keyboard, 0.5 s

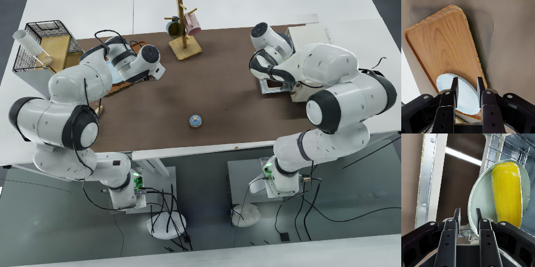R 379 941 743, 46 87 15, 83 -49 26, 26. L -321 936 736, -35 83 43, 13 50 -86, 27. Camera 1065, -1 93 37, 100 2 0

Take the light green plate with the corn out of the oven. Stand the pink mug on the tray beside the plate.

L> d130 r31 w28 i3 e20 j14
